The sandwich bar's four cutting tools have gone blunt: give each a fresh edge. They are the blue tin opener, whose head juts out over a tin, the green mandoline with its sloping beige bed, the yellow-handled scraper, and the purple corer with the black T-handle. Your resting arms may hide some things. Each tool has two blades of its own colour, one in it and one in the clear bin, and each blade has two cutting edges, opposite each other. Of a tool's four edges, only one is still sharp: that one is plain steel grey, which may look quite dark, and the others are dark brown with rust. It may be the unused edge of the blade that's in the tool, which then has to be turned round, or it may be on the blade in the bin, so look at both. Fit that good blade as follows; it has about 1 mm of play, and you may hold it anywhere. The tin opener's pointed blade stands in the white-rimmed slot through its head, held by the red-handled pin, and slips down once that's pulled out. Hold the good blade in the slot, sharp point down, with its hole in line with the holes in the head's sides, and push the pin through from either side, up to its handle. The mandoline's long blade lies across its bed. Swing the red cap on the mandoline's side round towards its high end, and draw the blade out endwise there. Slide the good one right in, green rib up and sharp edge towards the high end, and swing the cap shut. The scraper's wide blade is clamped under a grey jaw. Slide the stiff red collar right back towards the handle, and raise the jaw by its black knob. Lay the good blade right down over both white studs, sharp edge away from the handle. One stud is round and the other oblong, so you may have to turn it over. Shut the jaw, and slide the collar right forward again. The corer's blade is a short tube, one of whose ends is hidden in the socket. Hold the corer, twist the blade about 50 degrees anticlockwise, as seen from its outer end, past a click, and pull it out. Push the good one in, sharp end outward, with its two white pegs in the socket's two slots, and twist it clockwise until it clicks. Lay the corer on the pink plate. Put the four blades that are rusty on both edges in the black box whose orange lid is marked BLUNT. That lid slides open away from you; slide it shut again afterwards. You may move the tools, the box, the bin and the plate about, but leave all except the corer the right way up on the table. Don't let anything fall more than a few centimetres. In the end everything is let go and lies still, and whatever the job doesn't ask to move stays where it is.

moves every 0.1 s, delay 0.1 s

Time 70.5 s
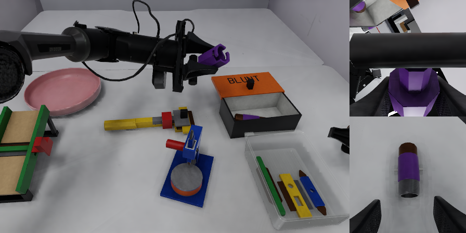C542 R601597333530572562590501456054 L525566367598519506504451587042

R501499499
hold
hold
hold
hold
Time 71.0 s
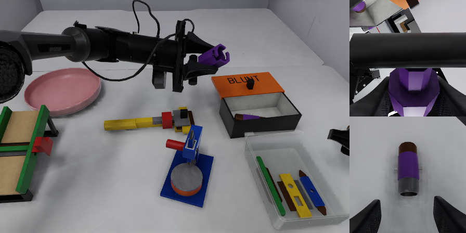C542 R601597333531571563590500456054 L525566367598519506504451587042

hold
hold
hold
R504504505
R508509509
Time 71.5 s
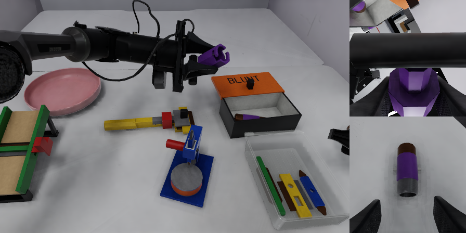C542 R602597333532571563589500455054 L525566367598519506504451587042

R510512514
R511510519
R510507519503500500500
R507503515503500500500
R506502513
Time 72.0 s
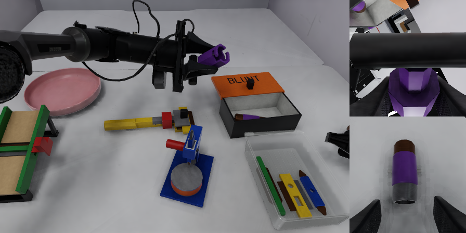C542 R604603336531572562590499456054 L525566367598519506504451587042

R506502512
R506503512
R506503512
R506502511
R506501511
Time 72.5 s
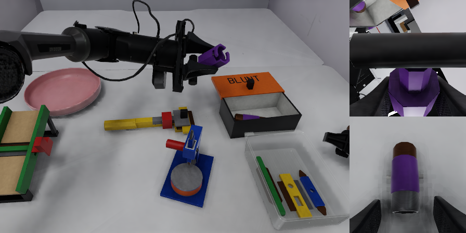C542 R605605338531572562590499456054 L525566367598519506504451587042

R506501511
R505500509
R504499507
R503497506
R503497506
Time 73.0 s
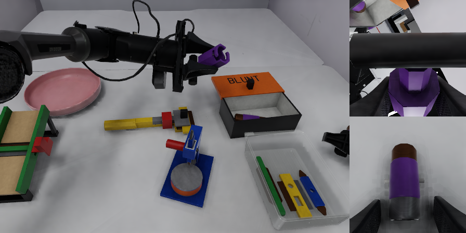C542 R606607340531572562590499456054 L525566367598519506504451587042

R503497506
R503497506
R502497505502500500460
R501498502501500500460
R501499501500500500460
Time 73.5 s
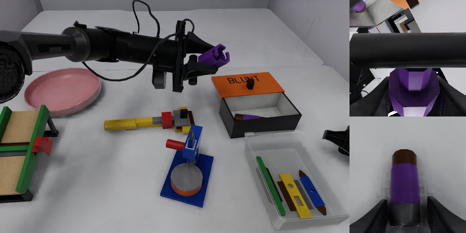C542 R607606341531571563590500456035 L525566367598519506504451587042

R501500500500500500471
R500500500500500500471
R500500500500500500471
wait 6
R499494500 L491502496502500503490
R498487500 L482503492505501506490
R493479502500498500490 L470505487508501509490
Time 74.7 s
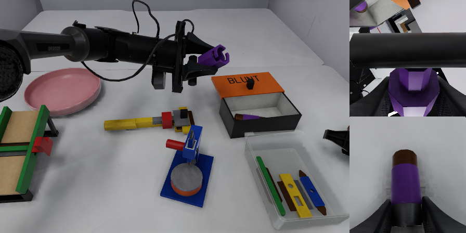C542 R607606341531571563590500456029 L524566367598520506505451587042

R488473503500496500490 L462505485510502512490
R489479503500496500490 L468504489508501509490
R480481505500493501490 L467505489509502510490
R471481507500490501490 L465506486509502511490
R469481508500489501490 L467506485509503511490
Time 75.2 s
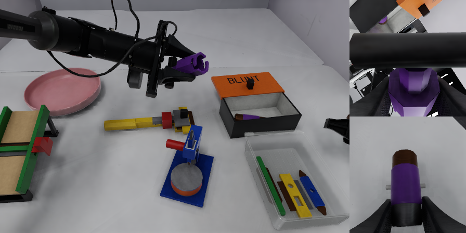C542 R602597343527571565592501461029 L511567360594533506515444581042

R465482509500488501490 L466506486509502511490
R461483509500487502490 L466506487509502511490
R457483509500485502490 L464507486509501512490
R468488506500489501490 L473507492507501509490
R468488504499488501490 L474507493507501509490
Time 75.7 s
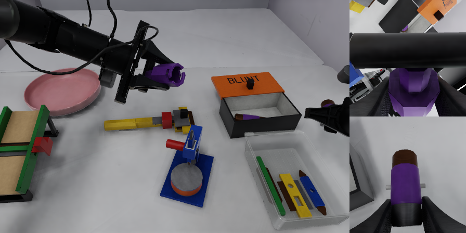C542 R588591346514571569597503477029 L499567353589545505527439574042

R463486504499487500490 L473507492507500509490
R457484504499484500490 L470507489507501510490
R467487503500488500490 L477506493506500507490
R468487500500488500490 L480505495505500506490
R463486499499486500490 L481506496505500506490
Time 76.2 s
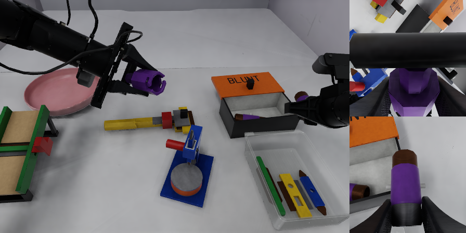C542 R575587348502572569600503494029 L490568349584553507534436569042

R456484499499484499490 L480506495505500507490
R467487499499488499490 L484505496504500506490
R467487496499488500490 L490505499503500504490
R463486494499487500490 L494504501
R457484493499485500490 L496504502
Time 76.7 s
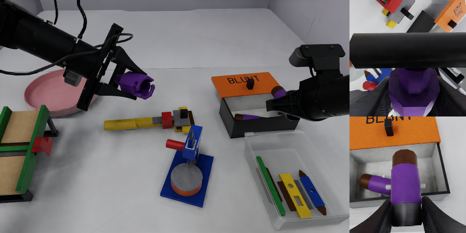C542 R561583347490573568599502512029 L485568347581557509539435566042

R467487495499489499490 L496504502
R468487493498489499490 L496504502
R464485491498487498490 L497503501
R458483488498486498490 L498502501
R469487490499490498490
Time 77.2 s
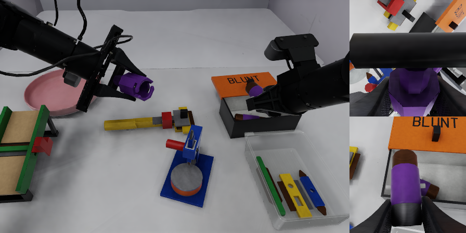C542 R547578345478574563595503530029 L484569347581558509539435565042

R472488489499490497490
R468487487499487498490
R462484484499485498490
R459482481499483497490
R459482479499483497490
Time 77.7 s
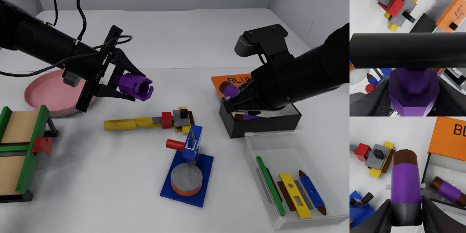C542 R533574340470576557588500547029 L484569347581558509539435565042

R461482478499484497490
R462483477499483496490
R464484477499484496490
R468485479499485495490
R477489484500489496490
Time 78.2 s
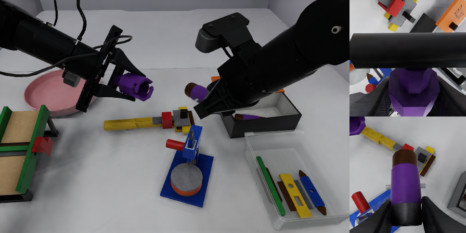C542 R517568332461579548576498565029 L484569347581558509539435565042

R481492489500491497490
R483495492500492497490
R483496493499493497490
R485497493499494497490
R487498494499495498490
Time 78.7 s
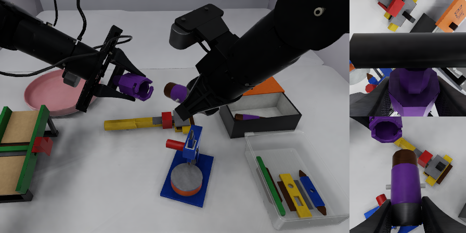C542 R510564329459580544569496573029 L484569347581558509539435565042

R491499495500496498490
R492500497500497498490
R492500499
R491500501
R491500501499498499490
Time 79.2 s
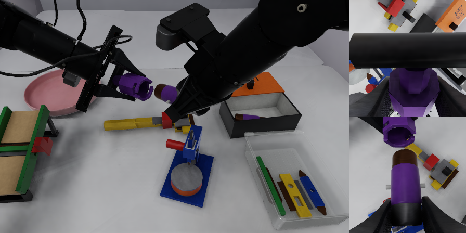C542 R506564328459581542565494575029 L484569347581558509539435565042

R494500500
R496500498
R498500497
R498500497
R498500497
R498500497
R498500497
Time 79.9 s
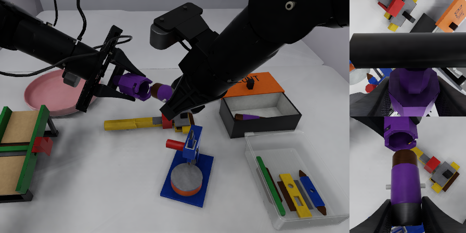C542 R505564329459581542565494576029 L484569347581558509539435565042

R499500498
hold
hold
hold
hold
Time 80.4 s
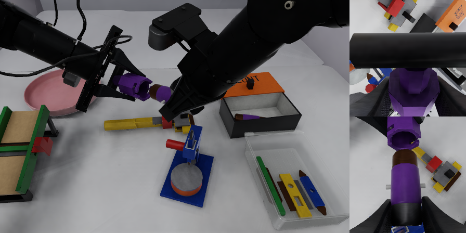C542 R504564329459582541564494577029 L484569347581558509539435565042

R499500503
R497501505501500501490
R496502507
R494503507501500502490
R493501508502499503490
R493500509503499503490
R493500510503500503490
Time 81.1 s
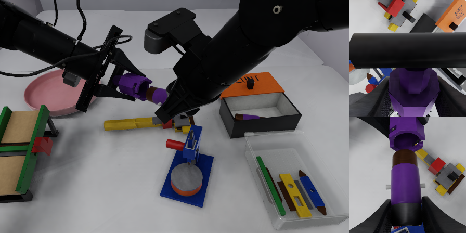C542 R502566329458582540563495578029 L484569347581558509539435565042

R496499509502501503490
R498498507502501502490
R499497505
R500497505
R500497505
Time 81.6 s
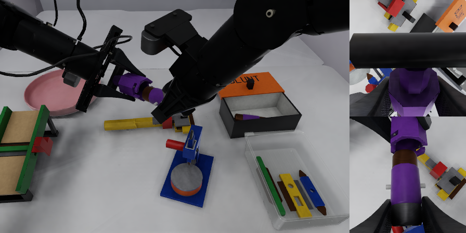C542 R501567330457581540562495578029 L484569347581558509539435565042

R500497505
R500497504
R500498503
R500499502
hold
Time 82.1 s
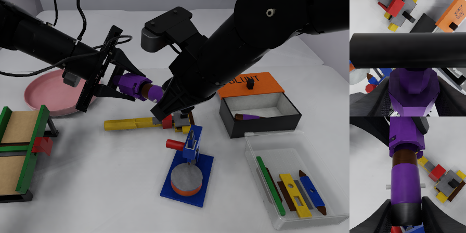C542 R500566331456580541563495578029 L484569347581558509539435565042

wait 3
R499501501
R498501502499500501490
R496501504
R494501505
R494500503
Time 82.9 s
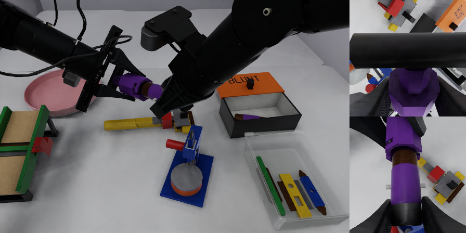C542 R500566333456580541563495577029 L484569347581558509539435565042

R494500503498500502490
R493500503498500502490
R494500503
R494500503498500501490
R494500503498500502490
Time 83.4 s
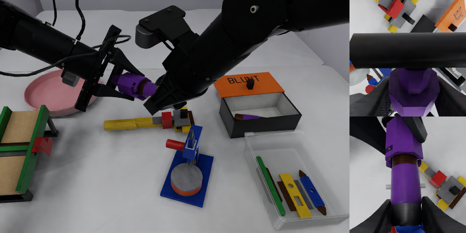C542 R497567334455579541563496577029 L484569347581558510539435565042

R495500503
R495500503
R494500504497500501490
R495499503
R495499503
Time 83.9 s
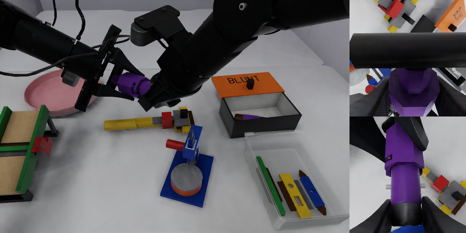C542 R495567336454580539563499577029 L484569347580558510539435565042

R495499504498500502490
R495499503
R495499503498501502490
R494499504
R495499504498500502490
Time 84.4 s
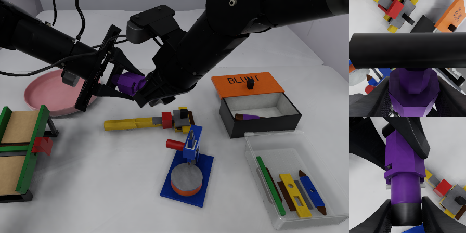C542 R493568338453580538563501577029 L484569347580558510539435565042

R494499504498500502490
R494499504497500502490
R496498503
R497498502
R497498502
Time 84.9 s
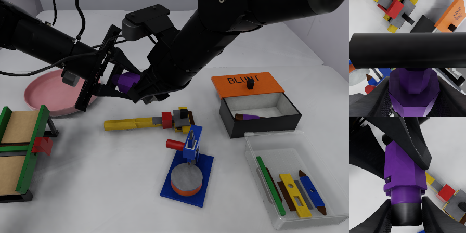C542 R491568340452580536564503577029 L484569347581558510539435565042

R498498501
R499498501
R500498500
R499498500
R499498500
R500498500
hold
